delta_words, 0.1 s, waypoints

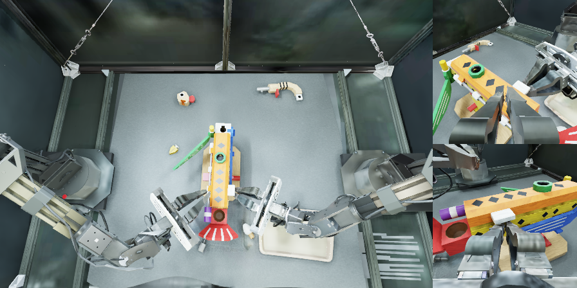R 46 690 95, -84 37 39, 42 0 91, 0. L -30 622 80, 71 38 59, 64 -1 -76, 0. Camera 828, 0 95 32, 100 0 0

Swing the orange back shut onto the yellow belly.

R right 3 down 20 near 2 tipaway 1 ccw 1 tipright 1 L left 2 up 4 near 3 tipnear 1 tipright 1
